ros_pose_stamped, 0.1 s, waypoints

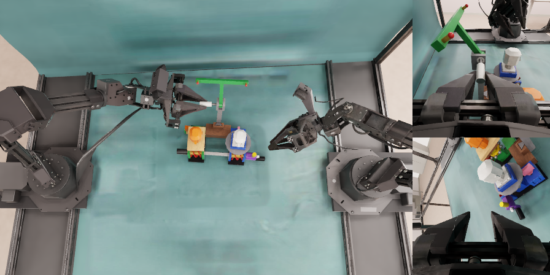R 77 -176 178, -23 82 -53, 57 -33 -75, 33. L 194 19 177, -6 -98 -18, -100 6 3, 12. Camera -159 -6 1039, 28 2 -96, 1 -100 -1
right_pose: {position: {x: 0.0773, y: -0.1757, z: 0.1776}, orientation: {x: -0.814, y: -0.322, z: -0.050, w: 0.481}}
right_gripper: {position: 0.0329}
left_pose: {position: {x: 0.1941, y: 0.0192, z: 0.1774}, orientation: {x: 0.536, y: -0.551, z: 0.430, w: 0.473}}
left_gripper: {position: 0.0120}

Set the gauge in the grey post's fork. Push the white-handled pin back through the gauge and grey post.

right_pose: {position: {x: 0.0599, y: -0.2005, z: 0.1379}, orientation: {x: -0.771, y: -0.456, z: -0.176, w: 0.409}}
right_gripper: {position: 0.0328}
left_pose: {position: {x: 0.1919, y: 0.0152, z: 0.1757}, orientation: {x: 0.535, y: -0.552, z: 0.427, w: 0.476}}
left_gripper: {position: 0.0000}
